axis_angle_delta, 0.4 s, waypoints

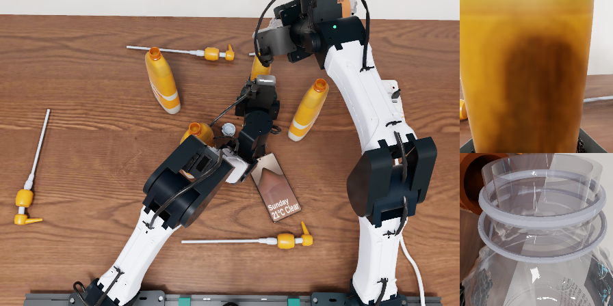R 574 -100 228, 65 21 -73, 64 36 68, 69. L 524 -52 96, 99 -10 -3, -10 -99 -1, 39. Camera 15 34 916, 36 -2 -93, 1 -100 2

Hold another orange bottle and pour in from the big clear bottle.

right position: -0.2 -1.1 2.1; rotation: -0.60 -0.72 -0.35 5.1; gripper: 2.9
left position: 0.0 0.0 0.0; gripper: 0.0
